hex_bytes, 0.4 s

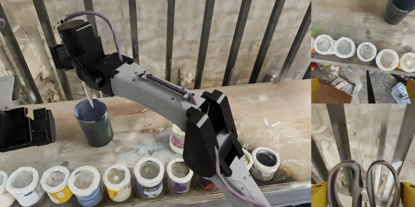R -222 379 609, -42 24 88, 91 1 43, 73. L -258 375 288, -13 88 45, 96 0 27, 94. Camera 679, 0 70 71, 100 0 0

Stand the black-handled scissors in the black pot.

80778180580883D805A8B800800800800800800000
